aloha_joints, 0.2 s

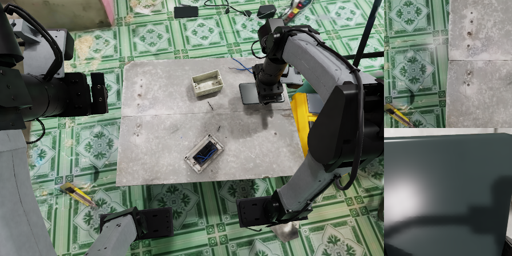R joints 0 115 88 -65 8 91, 368 -226 56, -3 -14 -99, -100 1 3, 79. L joints 12 77 98 -83 6 12, 277 249 298, 46 0 -89, -2 -100 -1, 98. Camera 79 64 668, 29 -7 -95, -10 -99 4
[0.218, 1.346, 1.702, -1.453, 0.097, 0.215, 1.00, 0.005, 2.001, 1.530, -1.132, 0.145, 1.587, 0.80]

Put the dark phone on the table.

[0.218, 1.346, 1.702, -1.453, 0.097, 0.215, 1.00, 0.019, 1.986, 1.470, -1.060, 0.137, 1.591, 0.38]
